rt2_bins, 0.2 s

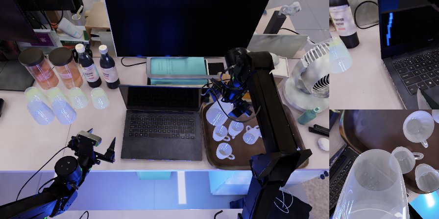R 390 -252 198, 7 4 -100, -77 -64 -8, 62. L 316 173 117, 92 -33 -21, -35 -93 -6, 87. Camera -4 -29 847, 51 -3 -86, -1 -100 2

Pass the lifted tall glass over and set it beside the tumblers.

0 118 149 129 128 128 127 194 121 115 131 129 127 114 1
